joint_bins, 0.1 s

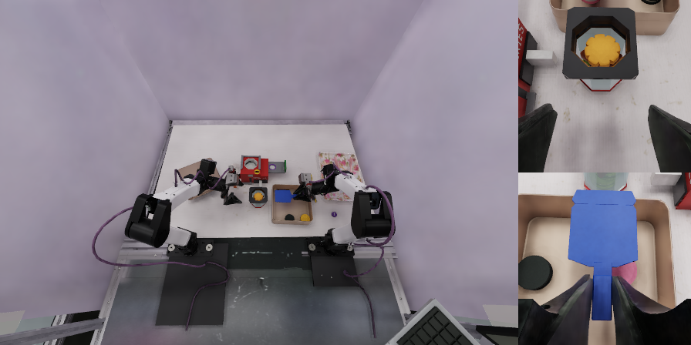R joints 2 85 42 -44 -64 -86, 220 -163 87, 1 90 -44, 100 -2 0, 16. L joints -18 81 39 -14 62 51, 226 91 107, -2 -92 -39, -100 1 2, 86. Camera -164 14 945, 51 -1 -86, 0 -100 1

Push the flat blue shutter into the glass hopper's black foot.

129 127 127 130 128 130 0 125 130 128 133 127 125 254
